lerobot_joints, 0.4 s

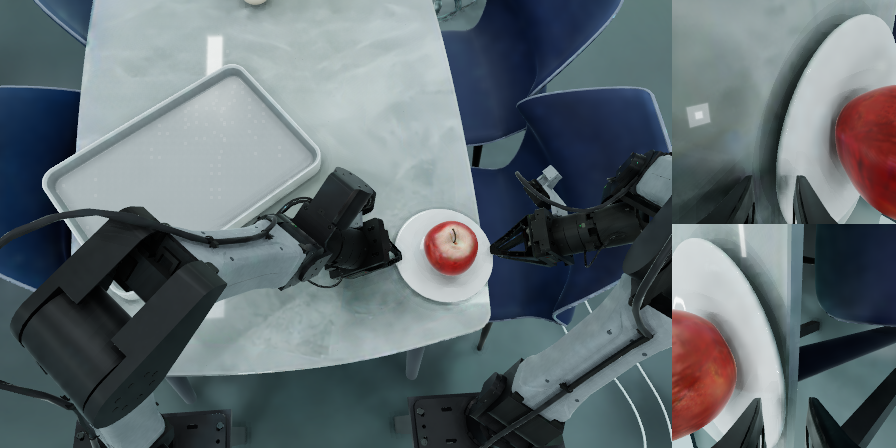R joints -38 116 65 -68 -37 -46, 249 -299 24, 8 71 -70, -2 -70 -71, 23. L joints -45 108 51 5 26 -56, 247 -118 20, 8 -70 -71, 1 -71 70, 22. Camera 10 2 719, 39 -5 -92, -6 -100 3
{"right_j1.pos": -38.4, "right_j2.pos": 115.7, "right_j3.pos": 65.4, "right_j4.pos": -68.2, "right_j5.pos": -37.0, "right_j6.pos": -45.6, "right_grip.pos": 23, "left_j1.pos": -44.6, "left_j2.pos": 107.9, "left_j3.pos": 50.5, "left_j4.pos": 4.8, "left_j5.pos": 26.3, "left_j6.pos": -56.3, "left_grip.pos": 22}

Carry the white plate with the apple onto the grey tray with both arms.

{"right_j1.pos": -38.2, "right_j2.pos": 115.9, "right_j3.pos": 65.1, "right_j4.pos": -68.0, "right_j5.pos": -37.1, "right_j6.pos": -45.3, "right_grip.pos": 23, "left_j1.pos": -44.8, "left_j2.pos": 108.1, "left_j3.pos": 50.9, "left_j4.pos": 5.0, "left_j5.pos": 25.9, "left_j6.pos": -56.6, "left_grip.pos": 22}
